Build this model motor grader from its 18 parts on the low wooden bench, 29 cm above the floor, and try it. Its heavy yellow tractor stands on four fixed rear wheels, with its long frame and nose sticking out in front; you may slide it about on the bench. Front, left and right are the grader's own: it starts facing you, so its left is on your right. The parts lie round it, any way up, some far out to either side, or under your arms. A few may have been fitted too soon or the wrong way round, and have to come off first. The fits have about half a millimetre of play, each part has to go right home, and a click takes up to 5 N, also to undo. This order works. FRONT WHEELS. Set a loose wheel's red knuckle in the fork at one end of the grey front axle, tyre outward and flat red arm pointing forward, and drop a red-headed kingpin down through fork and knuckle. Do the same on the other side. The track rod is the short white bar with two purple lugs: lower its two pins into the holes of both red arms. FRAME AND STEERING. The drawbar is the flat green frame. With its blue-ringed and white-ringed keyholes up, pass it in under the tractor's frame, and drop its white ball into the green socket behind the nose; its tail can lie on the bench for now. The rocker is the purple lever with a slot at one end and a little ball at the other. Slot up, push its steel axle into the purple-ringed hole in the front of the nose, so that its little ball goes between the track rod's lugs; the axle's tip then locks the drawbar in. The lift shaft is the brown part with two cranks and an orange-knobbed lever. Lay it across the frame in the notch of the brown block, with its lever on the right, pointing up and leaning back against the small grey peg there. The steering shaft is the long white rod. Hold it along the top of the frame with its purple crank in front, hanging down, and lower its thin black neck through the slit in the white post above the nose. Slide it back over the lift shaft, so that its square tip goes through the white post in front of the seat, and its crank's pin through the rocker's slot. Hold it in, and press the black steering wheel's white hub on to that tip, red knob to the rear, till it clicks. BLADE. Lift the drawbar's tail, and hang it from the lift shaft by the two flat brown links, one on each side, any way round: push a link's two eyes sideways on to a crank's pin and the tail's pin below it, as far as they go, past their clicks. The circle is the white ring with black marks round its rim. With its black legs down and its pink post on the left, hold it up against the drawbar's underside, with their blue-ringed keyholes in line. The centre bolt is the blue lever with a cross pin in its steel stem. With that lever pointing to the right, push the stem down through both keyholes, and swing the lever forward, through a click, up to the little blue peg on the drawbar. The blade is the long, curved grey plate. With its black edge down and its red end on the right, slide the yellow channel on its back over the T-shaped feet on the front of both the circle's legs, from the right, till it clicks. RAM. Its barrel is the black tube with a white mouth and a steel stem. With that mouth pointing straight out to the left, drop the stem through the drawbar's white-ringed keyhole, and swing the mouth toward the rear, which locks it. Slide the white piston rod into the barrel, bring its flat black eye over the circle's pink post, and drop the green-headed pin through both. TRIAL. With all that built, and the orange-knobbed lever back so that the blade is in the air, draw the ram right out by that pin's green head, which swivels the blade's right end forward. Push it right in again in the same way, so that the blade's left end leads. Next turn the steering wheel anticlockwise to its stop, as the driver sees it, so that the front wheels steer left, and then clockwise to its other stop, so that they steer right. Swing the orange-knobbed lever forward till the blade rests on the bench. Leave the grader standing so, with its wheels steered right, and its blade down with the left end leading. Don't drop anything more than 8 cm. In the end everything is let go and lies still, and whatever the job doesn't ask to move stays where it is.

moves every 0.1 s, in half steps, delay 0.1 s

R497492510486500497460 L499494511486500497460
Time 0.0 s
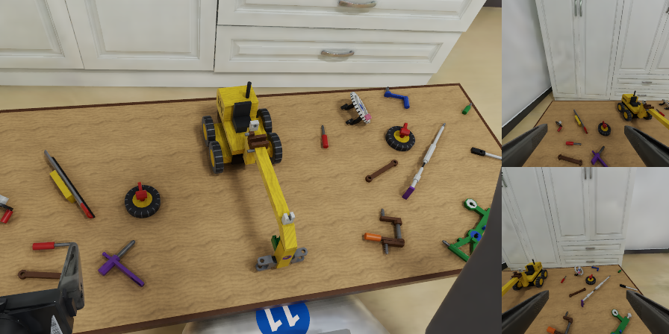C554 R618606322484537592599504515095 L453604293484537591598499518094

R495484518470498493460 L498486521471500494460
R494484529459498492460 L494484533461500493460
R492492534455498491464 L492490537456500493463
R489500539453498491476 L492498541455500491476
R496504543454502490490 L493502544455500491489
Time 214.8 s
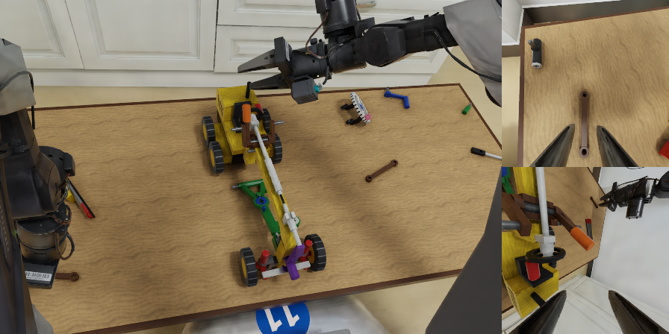C554 R513627387412547508452415477052 L436668313474596502501498600028

hold
hold
L498514499
L496524500
L495530497
L494526495
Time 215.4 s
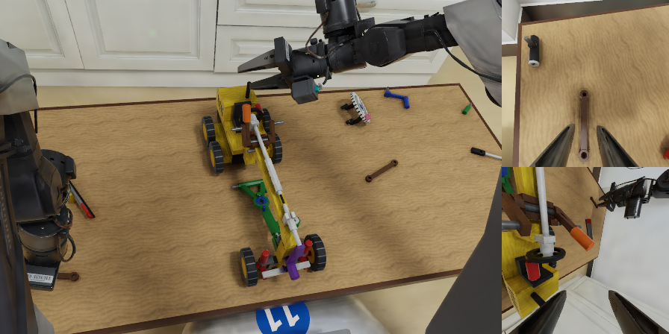C554 R513627387412547508452415477052 L436671313474596502502498600028

L496516495
L495512497
L493514501
L492516503503500499500
L492516503
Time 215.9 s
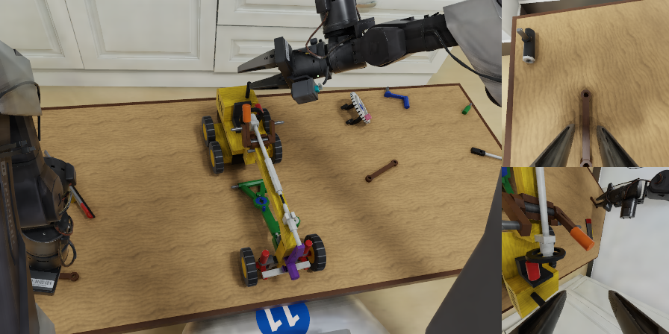C554 R513627387412547508452415477052 L435674312474597502502499600028

L493510501
L495508497
L495506502
L496504503500500500472
L496502503500500500472
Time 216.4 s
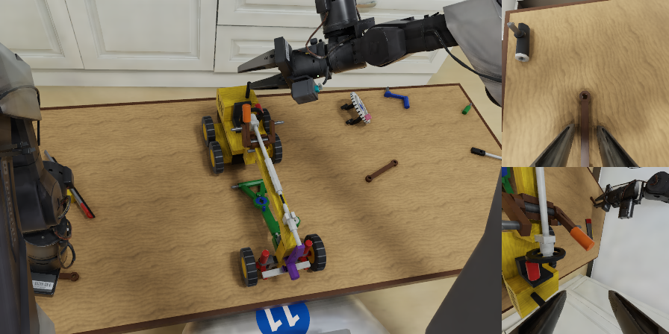C554 R513627387412547508452415477052 L434677312475597502502498600022

L497500501500500500484
L497500501500500500493
L497500501500500500493
L497500501500500500493
hold
hold
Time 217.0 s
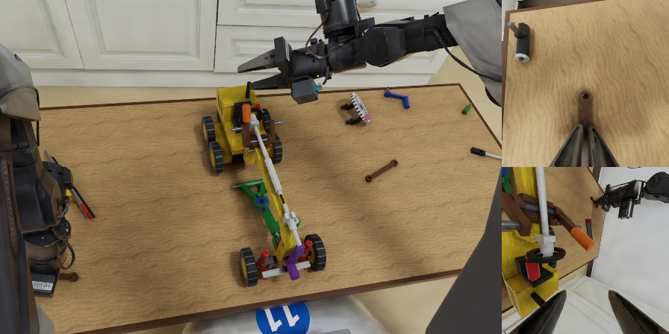C554 R513627387412547508452415477052 L434677312475597502502498600008

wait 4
R523490494492504498489 L511478514505498494493
R548482486483506498489 L521456529508494488493
R550480481475508496493 L533448550516490481493
R543484486471512496500 L540452566523490478493
R526490489479508496500 L531468550517494484493
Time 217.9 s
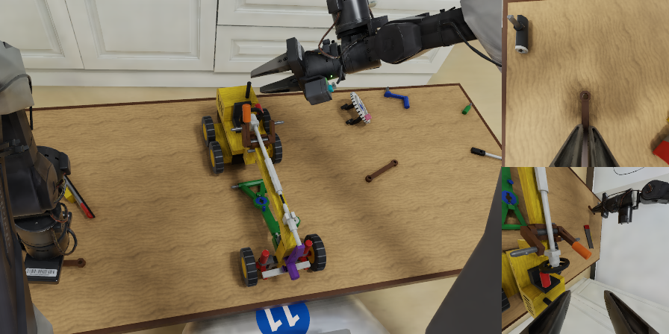C554 R519625384413550505450414490041 L439671317485599506496493600008

R521498486479508496500 L535472545515494480493
R520502479471510494500 L544470550515490474493
R515502483478508495500 L534474542512494481493
R515502483479508496500 L534472542512494481493
R517504480473510495500 L546468546511492474493
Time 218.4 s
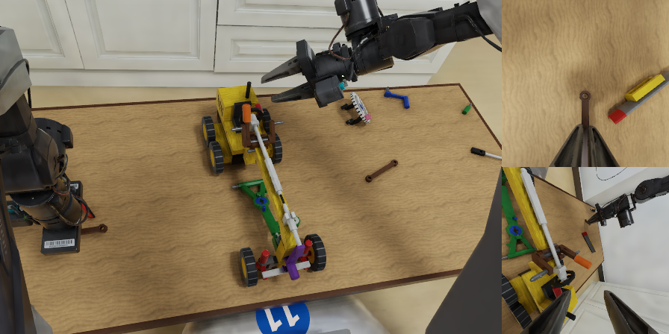C554 R523626379416554501447416511041 L447665328501599517486483598008

R514504482478506495500 L536472539510494480493
R513504484479508494500 L538470540510494480493
R515506480472512493500 L548466543509492473493
R513502484479508494500 L537472537508496480493
R514506482479508494500 L539472538509496478493
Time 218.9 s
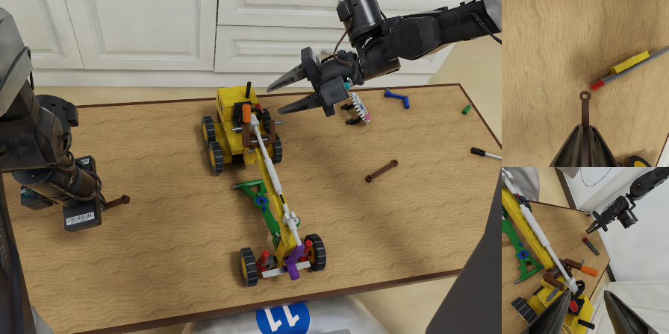C554 R526627374418558495444424533041 L456659338520595525475480595008

R515512479472512493500 L550468539508494471493
R514510482480508494500 L538474531506498479493
R515512480477508493500 L539478529505498478493
R516516477469512491500 L552476534503494468493
R521524472465514489500 L560472544503496463493
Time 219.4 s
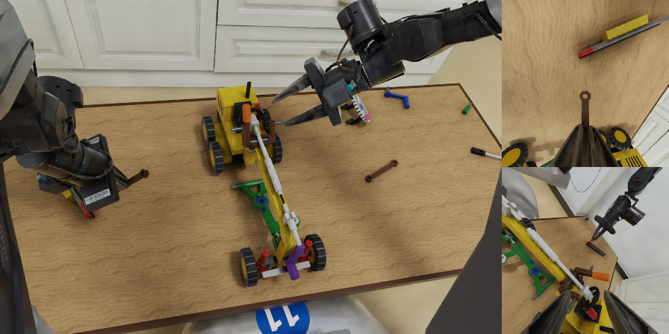C554 R528630370421561489443436552041 L466652346539587532466481592008

R522530471466514487500 L561476543503498463493
R523534469466516487500 L560482540501498462493
R523536469466516487500 L560488533500500462493
R524538467464514486500 L558494532499502463493
R523540469467514485500 L559500530497502462493
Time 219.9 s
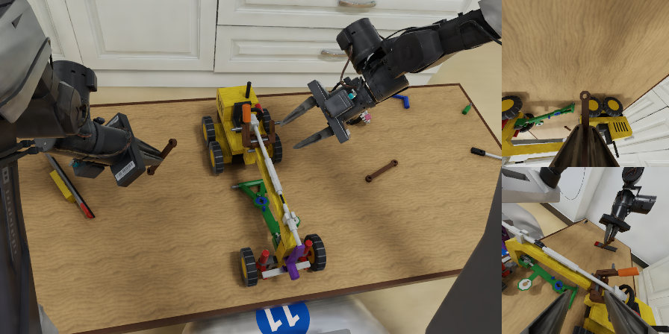C554 R533637362426564481447460575041 L480646356564569535459493591008

R524544467467516485500 L560506524495504461493
R524546467467516485500 L558512519494506463493
R524546467467516485500 L556514513491508464493
R526546466468516484500 L556514509491510464493
R527546465466516483500 L558516505491512464493
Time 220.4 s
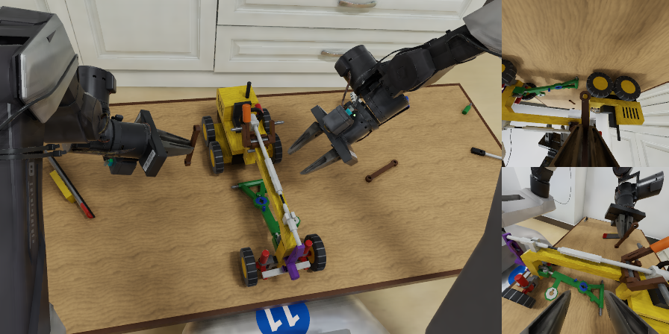C554 R538646354431566472455489588041 L492646362584545530462510592008

R525546464466516483500 L560518502491514466493
R524546463468516484500 L560520502490512475493
R524542463472514485500 L555520501493508483493
R516530472480510490500 L543514500497506489493
R508526480486508493500 L525508495498504495493
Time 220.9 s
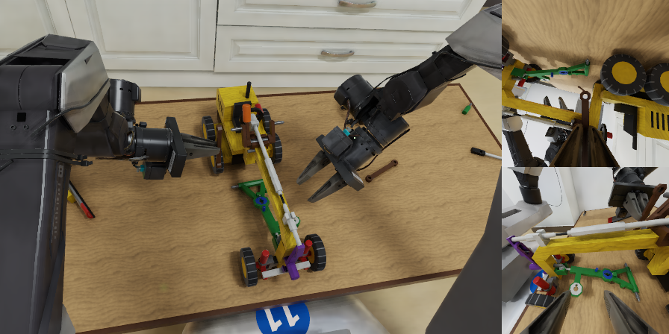C554 R542655346435567464466516593041 L503648363594527522471522593008

R502522483488506494500 L513504497
R501522480489504495500 L507500499
R500518482491504495500 L507498499
R499516484493504496500 L507498499
R498514486493502496500 L507498499
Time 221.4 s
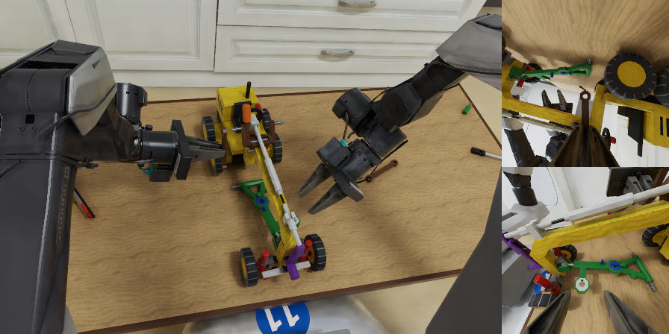C554 R544660343436567462473526593041 L505649363594525521473523593008

R499514484493502496500 L505500498
R498514486494502495500
R497510487
R497506492
R500502496
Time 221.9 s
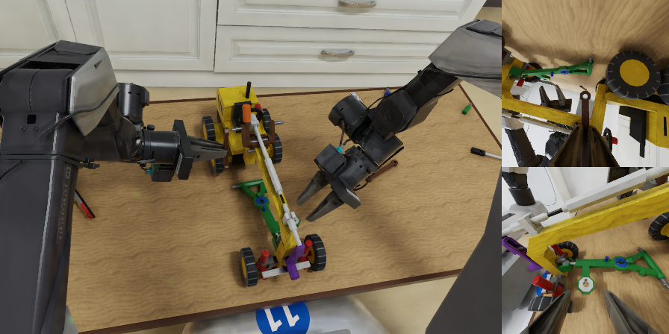C554 R543662340438567460475530592041 L506649363595525520474523594008

R502502496
hold
hold
hold
R492510494
R485518490
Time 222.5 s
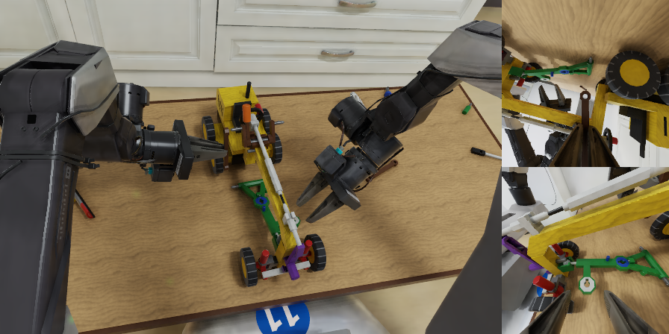C554 R543663340438567461475531592041 L506649363595525520474523594008

R482520486
R485518486
R491512491
R493510492
R492510494
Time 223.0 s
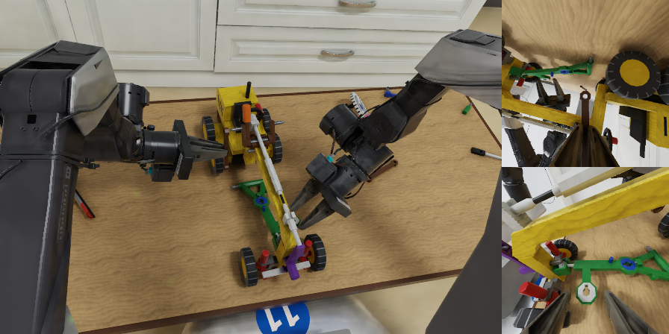C554 R540666338438567460475531592041 L506649363595525520474523594008

R491510491
R489512490
R493508492
R494506495
R496504498500500500460
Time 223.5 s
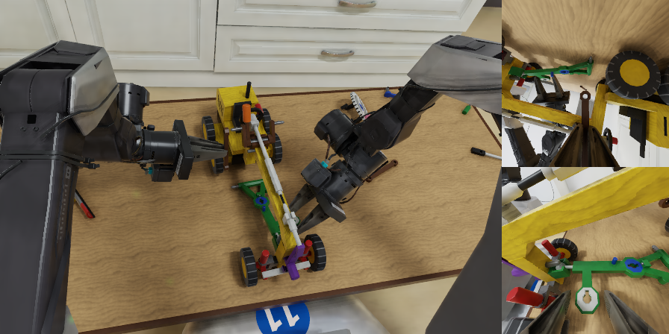C554 R538668337438567460475531592041 L506649363595525520474523594008

R498502499500500500460
R500500500500500500473
R500500500499500502476
R500500500499500502476
R500500500500500500476
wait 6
R498494504513500505490
R499490506526500507490
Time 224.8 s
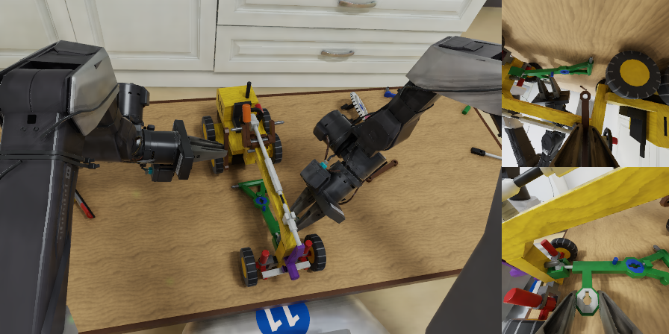C554 R538668336437567461475530592025 L506649363595525520474523594008

R498486508534498508490
R498484508534498508490
R499486506532500507490
R499486506534500508490
R499486506534500508490
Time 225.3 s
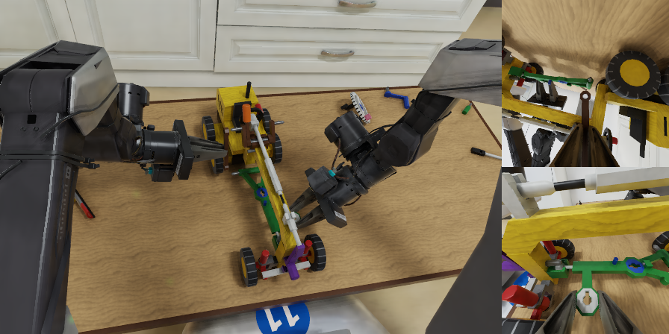C554 R537666337433570478473505596025 L506649363595525520474523594008

R500486504532500507490
R498490504521500504490
R499494502508500502490
R499496502
hold
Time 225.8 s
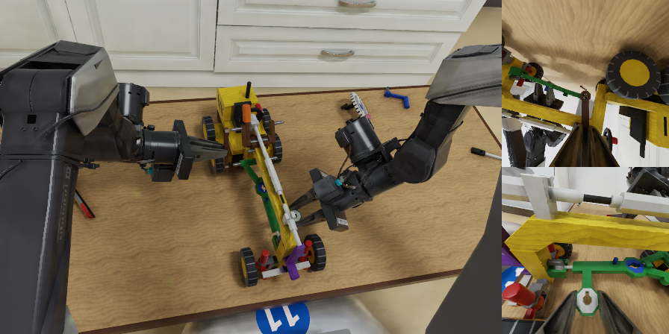C554 R537664338430570489473488596025 L506649363595525520474523594008

hold
L502500501499500502493
L505498503
L506498501
L504498502
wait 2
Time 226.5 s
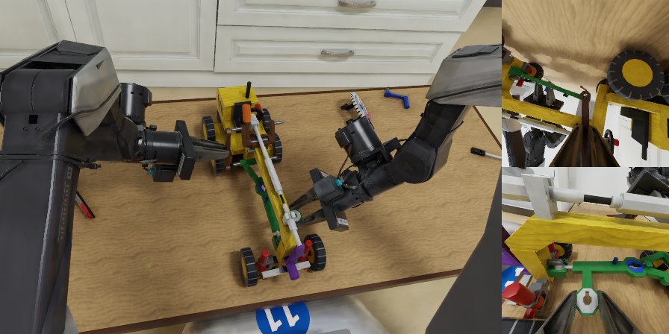C554 R537664338430570490473488596025 L507649363595525520474524594008

hold
hold
L499496502
L499498502
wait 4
L505498503
L512500506
L520498506
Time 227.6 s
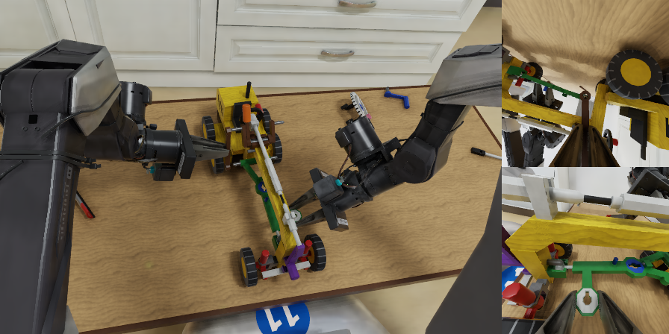C554 R537664338430570490473487596025 L507649364594526520473524593008

L521500504
L518502505
L516502504
L516502504
L518502505
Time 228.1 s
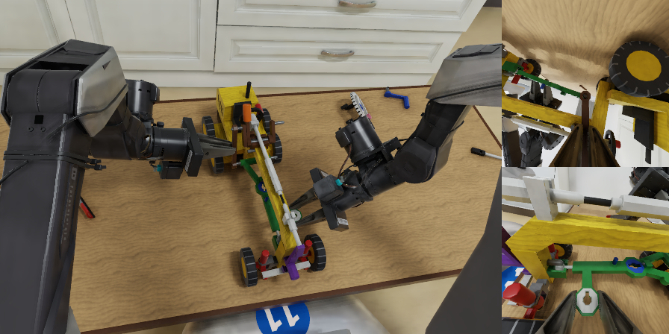C554 R537664338430570490473487596025 L510648364595526520473524593008

R499502502 L514502503
R499500502500498500490 L513502505
R499502502500496500490 L510502503
R498502504 L510502503
R499500502 L504500502
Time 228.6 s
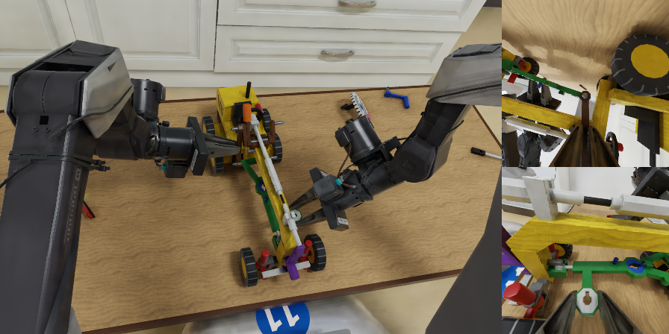C554 R537664338430571489472488595025 L512648365594526520473524593008

R500500500500502500490 L498500499
R501500498 L496498500
hold
hold
hold
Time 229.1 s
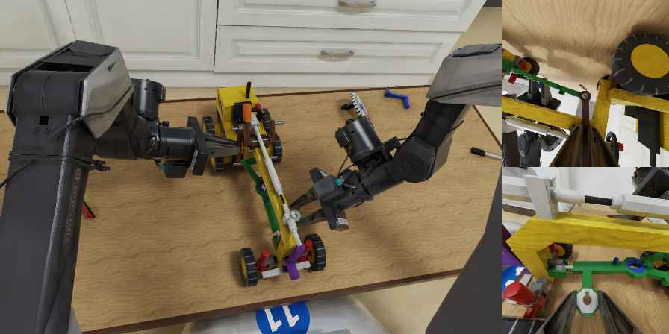C554 R537664338430570489472487595025 L512648365595526520474524593008

hold
R500500500500502500514
R500500500500502500514
R502500501500502500512 L500502500
R506500496 L501506498501500498493
R516490499 L503504499500500496493
R521482502 L503504499
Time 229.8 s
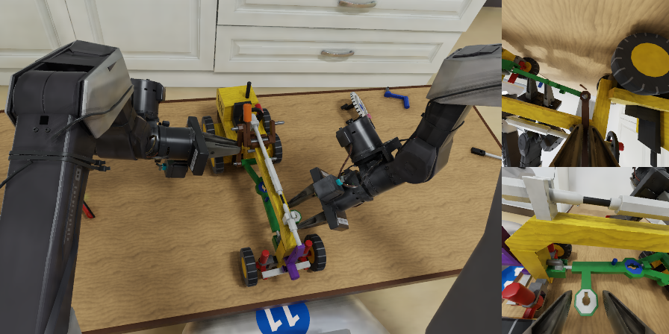C554 R538664338430570490473487596038 L512648365595525520474524594008

R518482505 L503504499
R515484506 L501504498
R514486503
R514488503
R514488503
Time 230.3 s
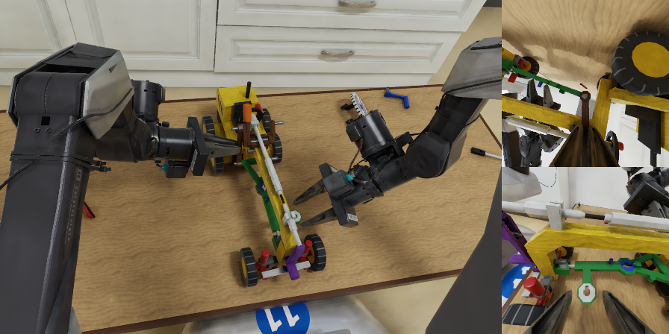C554 R541660338429570490474487596038 L512648365595524520474524594008

R514488503
R514488503
R510492503
R505496503
hold
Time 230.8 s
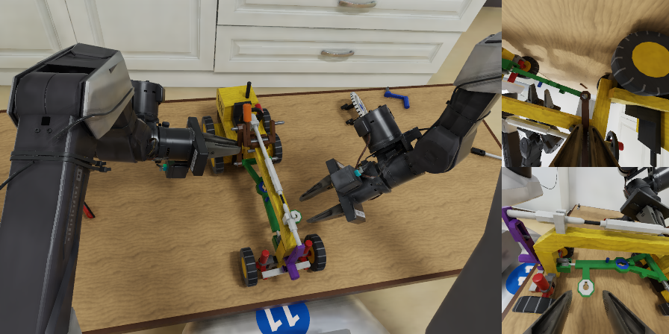C554 R543658339429570490474487596038 L512648365595523520474524594008

hold
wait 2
R521488506495506497491
R538474513490512493491
R538478526486524488494
R528488537486532488500
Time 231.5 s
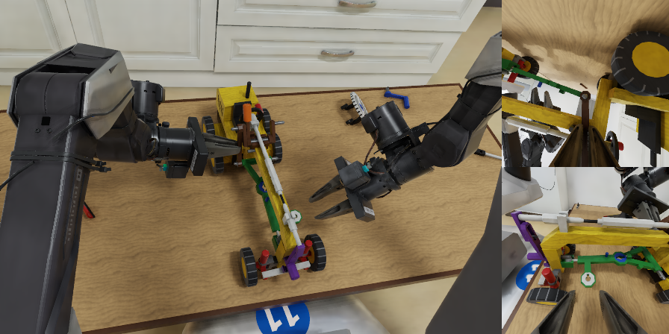C554 R547656339432572490478493597030 L512648365595523520474524594008

R521502533485532486500
R518510527483530485500
R515512523482530486500
R515514523482532486500
R515516523485532486500
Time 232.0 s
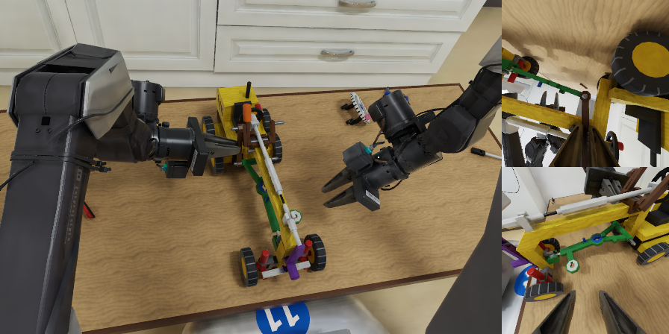C554 R553657345439579495506510599029 L512648365595523520474524594008

R514516521485532486500
R514514521484532487500
R516514522484532487500
R518514523487534486500
R519512521487534486500
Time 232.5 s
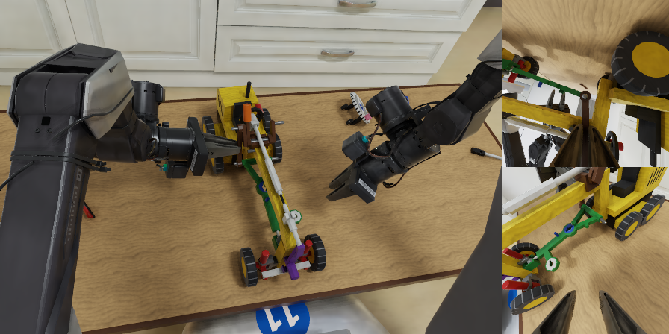C554 R557660350448585500536522591029 L512648365595523520474524594008

R517512520486534488500
R517512520488534489500
R519512521489534487500
R519510519489534487500
R519510521489536490500
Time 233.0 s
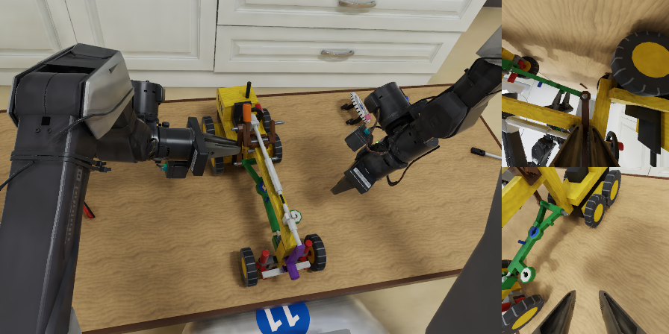C554 R561662355458591504564526573029 L512648365595523520474524594008

R519510519489536490500
R521510520490536488500
R521508520490534488500
R521508520492536489500
R521508520492536489500
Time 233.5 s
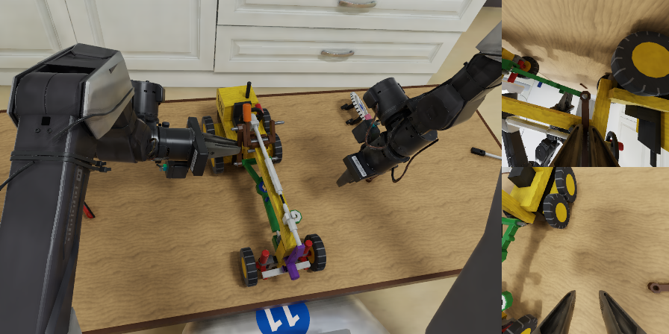C554 R566664359469595507585525546029 L512648365595523520474524594008

R520508517494536490500
R522506518495536488500
R523506516495536488500
R521504520496536491500
R522504518496538491500
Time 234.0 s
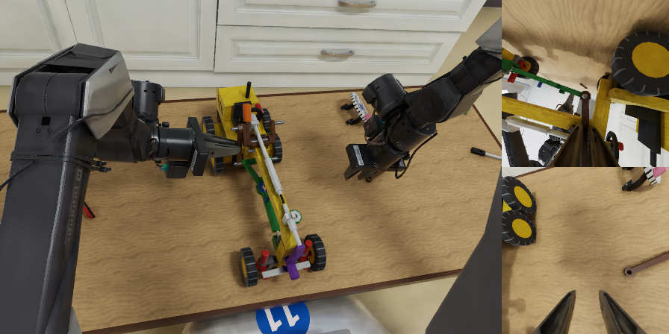C554 R571665363480597510597518515029 L512648365595523520474524594008

R524504519497538489500
R525504517498536490500
R523504516498536490500
R526504515498538490500
R522502518500538491500
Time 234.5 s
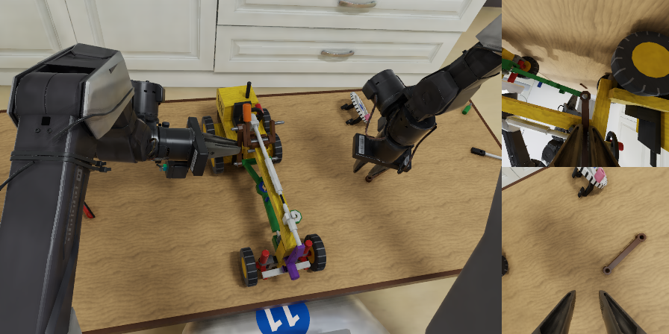C554 R577666367492599512598510481029 L512648365595523520474524594008

R525500517500538491500
R525500517503536490500
R526500515503536490500
R524500515502536492500
R524500515505538491500
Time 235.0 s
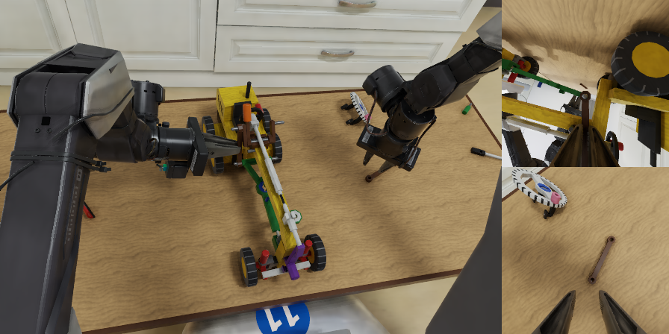C554 R583665370504599514587504450029 L512648365595524520474524594008

R526498515505538491500
R525498513505536491500
R526498515507536490500
R517500511505522496500
R512510508502512496500
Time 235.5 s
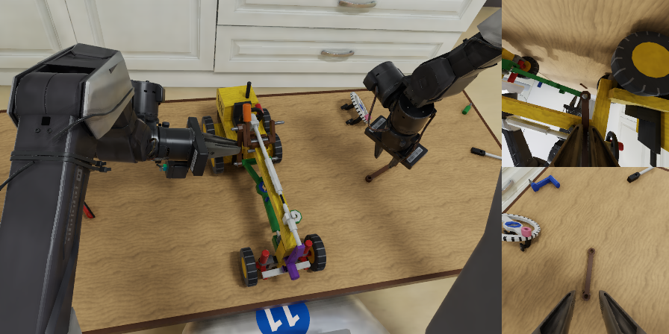C554 R589664374516598515567501426029 L512648365595524520474524594008

R510514507502510496500
R510516507502510496500
R511516505503510499500
R510516507503510499500
R510514507502512496500
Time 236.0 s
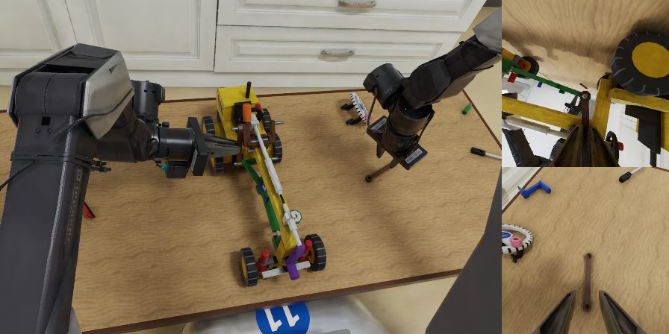C554 R591666375518597516561502420029 L512648365595524520474524594008

R511514505502510496500
R505510503
R504506500
hold
hold
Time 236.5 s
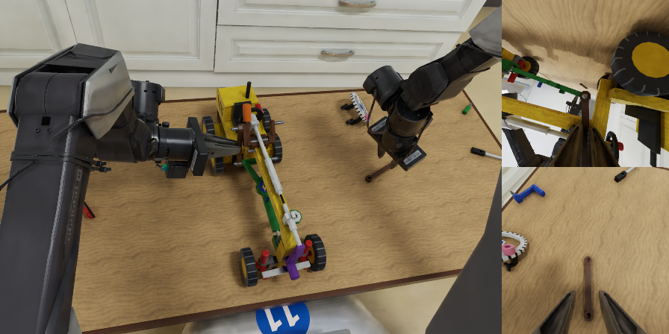C554 R593668376520597516557502418029 L512648365595524520474524594008

hold
R502516501
R504526502
R506532501498498499500
R507528499
R505518498
R503516499
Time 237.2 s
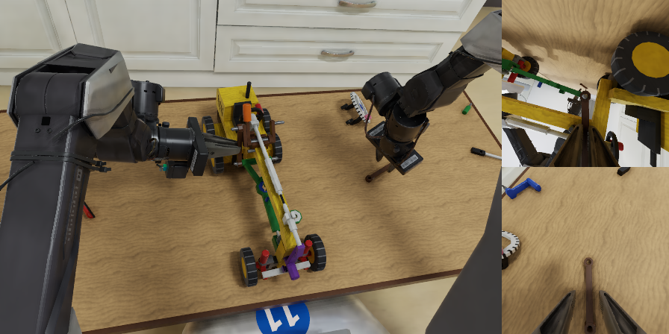C554 R594673377520597516557502418029 L512648365595524520474524594008

R502516501
R502518501
R504516502
R501512503
R501510503
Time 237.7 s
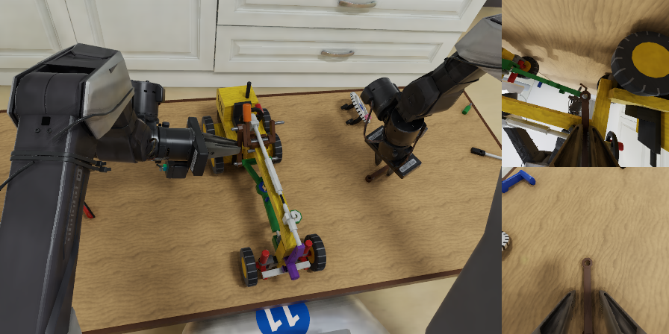C554 R594676377521597516557501418029 L512648365595524520474524594008

R499506502499500502471
R499502502499500502471
R501500503500500500484
R501500503500500500493
R498500504500500500493
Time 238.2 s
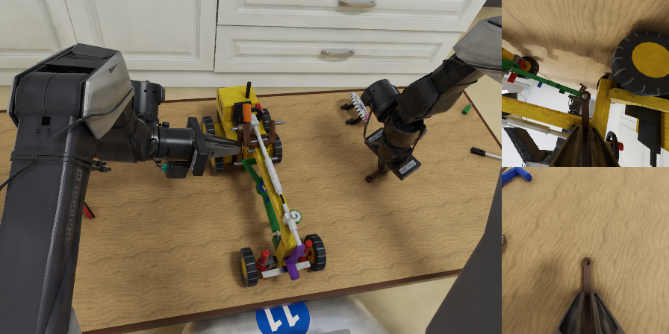C554 R595677377520597515556501417008 L512648365595524520474524594008

R499500502500500500493
hold
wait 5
R485474499498502508493
R471450499496504516493
R453448503495508527493
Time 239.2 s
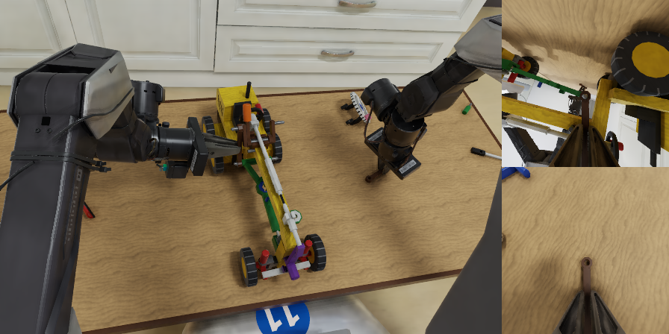C554 R594676376518598512556500417008 L512648365595524520474524594008

R442460508496512534493
R437478504493512535493
R440488498489512535493
R441488497487510534492
R443486498485510533492
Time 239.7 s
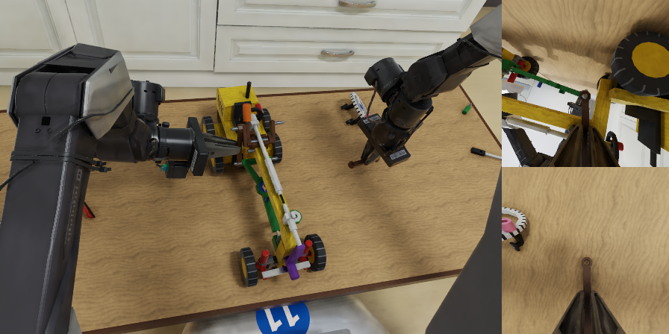C554 R580669376489599504546509411008 L512648365595524520474524594008

R443484498485512533492
R445482499485512533492
R445482497484510532492
R447480498484510532492
R450482497482510531492
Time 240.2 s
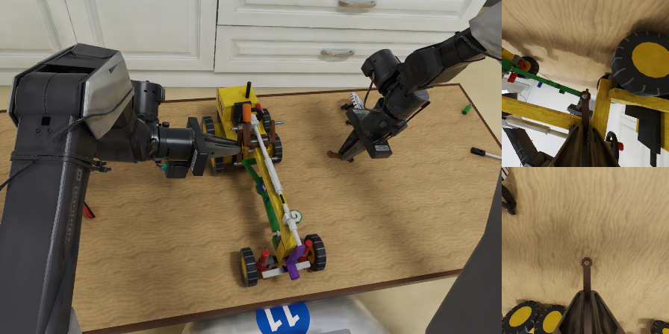C554 R565664375460591493534508406008 L512648365595524520474524594008

R453482496482510531492
R454482497482508531492
R456482498480508530492
R459484501480508530492
R462486500478508529492
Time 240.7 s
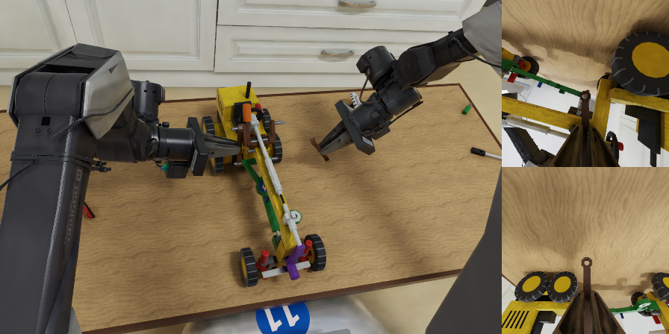C554 R552658373435574483526501404008 L512648365595524520474524594008

R464486500478506529492
R465486498478504529492
R468486497478504529492
R470486498476504530492
R472488497477502527492
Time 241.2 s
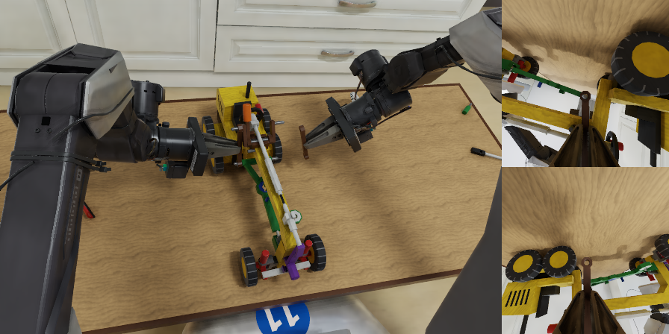C554 R543652372417549473524488404008 L512648365595524520474524594008

R474492498482500522492
R478494495486500518492
R486498497493500510492
R487500495495500506492
R483498494493500505492
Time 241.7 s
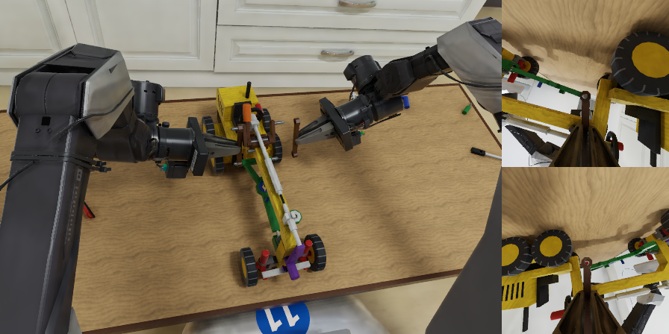C554 R539650373410533470525480405009 L512648365595524520474524594008

R480498490495498506492
R480500490495498506492
R482500491495498506492
R484500492495498504492
R490500493
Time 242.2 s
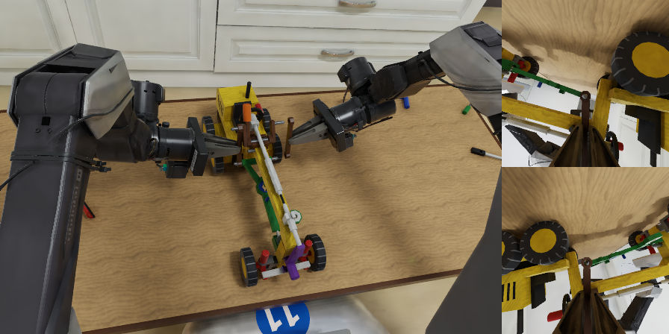C554 R535649371409527468526477406009 L512648365595524520474524594008

R494500495
hold
hold
hold
R496498498499500497492 L502500501502500496493
R496498500501498494492 L502500501504500493493
